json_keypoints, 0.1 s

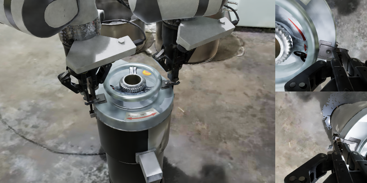R 451 -142 -23, 2 1 -100, -48 88 0, 13. L 392 83 -27, 0 0 -100, -47 88 0, 14. Camera -130 -3 428, 75 -5 -66, -8 -100 -1
{"right": {"points": [449.2, -142.9, 97.0, 459.1, -156.3, -22.9, 443.6, -127.7, -23.0]}, "left": {"points": [392.0, 82.9, 92.9, 384.2, 98.3, -27.1, 400.3, 68.4, -27.2]}}

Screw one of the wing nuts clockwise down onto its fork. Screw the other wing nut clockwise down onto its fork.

{"right": {"points": [446.1, -139.8, 95.1, 445.3, -155.6, -24.9, 448.4, -123.5, -24.9]}, "left": {"points": [392.2, 82.3, 93.9, 394.4, 98.2, -26.1, 391.2, 66.3, -26.1]}}
